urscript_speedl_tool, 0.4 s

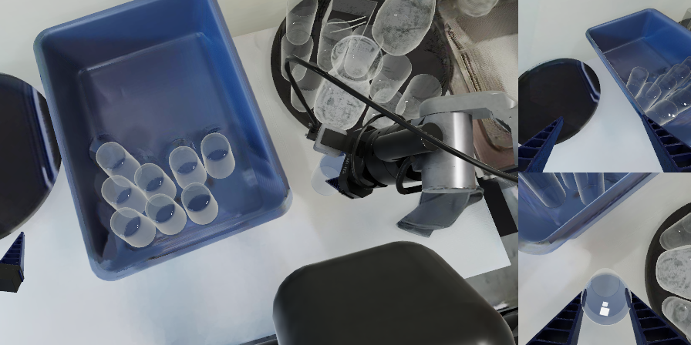R 135 882 247, -45 88 15, 32 0 95, 52. L -406 745 107, 8 58 81, 99 2 -11, 103. Camera 1013, 0 97 26, 100 0 0

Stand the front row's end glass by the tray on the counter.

speedl(in_tool([-0.018, -0.002, 0.033, 0.00, 0.00, 0.00]), a=5) # right
rq_move(148) # right
speedl(in_tool([0.000, 0.000, 0.000, 0.00, 0.00, 0.00]), a=5) # left
rq_move(0) # left
